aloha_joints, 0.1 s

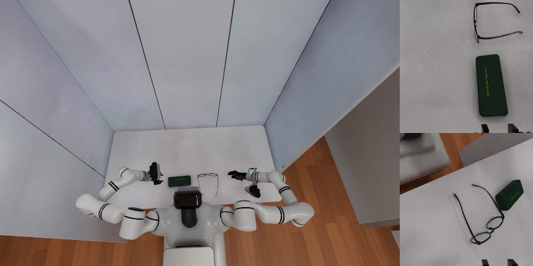R joints -5 58 -108 -96 -63 -51 11, 277 -263 177, 31 58 -75, 36 66 66, 31. L joints -19 -68 119 109 104 60 -132, 295 190 145, 20 -37 -91, -98 -1 -21, 32. Camera -114 -33 1474, 48 -3 -88, -6 -100 0
[-0.334, -1.192, 2.072, 1.902, 1.817, 1.051, -2.297, 0.48, -0.094, 1.011, -1.892, -1.679, -1.096, -0.893, 0.200, 0.47]

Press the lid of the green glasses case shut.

done
